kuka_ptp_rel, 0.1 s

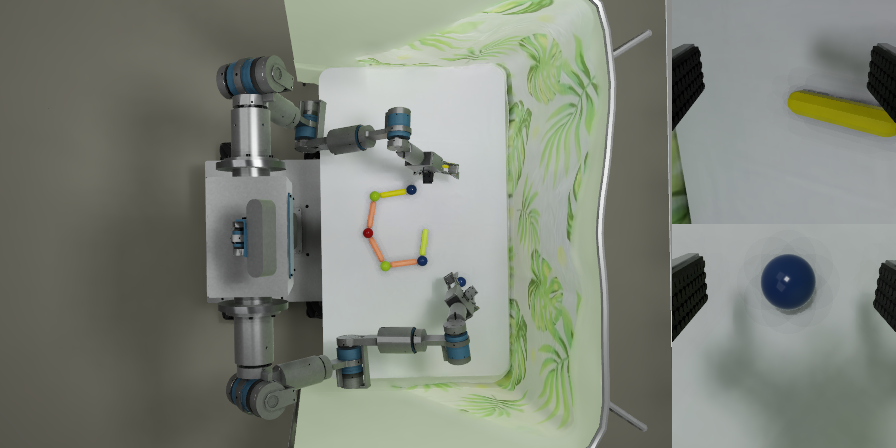R joints 145 -94 -92 -61 10 98 -29, 602 -170 69, 28 21 -94, 59 -80 0, 74. L joints 57 103 88 94 3 -97 -86, 544 169 99, 50 -16 -85, -85 5 -52, 73. Camera 163 26 1991, 2 0 -100, 100 -2 2

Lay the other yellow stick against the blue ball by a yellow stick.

R: GRIP(74.9)
L: PTP_REL {A1 0.21, A2 0.23, A3 -0.95, A4 0.01, A5 0.03, A6 0.26, A7 -4.56}
L: GRIP(75.2)
